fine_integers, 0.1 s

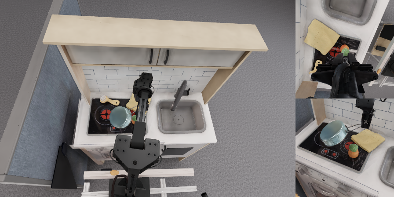R 318 -43 143, -11 1 -99, -95 -29 10, 14. Camera 1 0 764, 48 -9 -87, -2 -100 9
31778,-4328,14349,24754,-18333,-1377,1419

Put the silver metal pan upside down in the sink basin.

31047,-8130,16345,24296,-18475,-1728,0
